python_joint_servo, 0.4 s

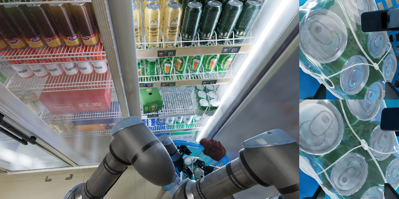R joints 22 -60 156 -175 -62 151, 323 -322 -196, 37 33 -87, 57 65 50, 88. L joints 37 -44 121 -175 -130 -8, 284 -232 -194, -45 -48 -75, -58 -48 66, 88. Camera 73 2 890, 60 0 -80, -1 -100 0
right.servo_j([0.381, -1.043, 2.723, -3.062, -1.079, 2.629])
right.gripper.move(0.088)
left.servo_j([0.650, -0.772, 2.108, -3.048, -2.273, -0.135])
left.gripper.move(0.088)

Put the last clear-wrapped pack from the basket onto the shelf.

right.servo_j([0.366, -1.061, 2.744, -3.040, -1.056, 2.596])
right.gripper.move(0.087)
left.servo_j([0.646, -0.783, 2.115, -3.073, -2.282, -0.153])
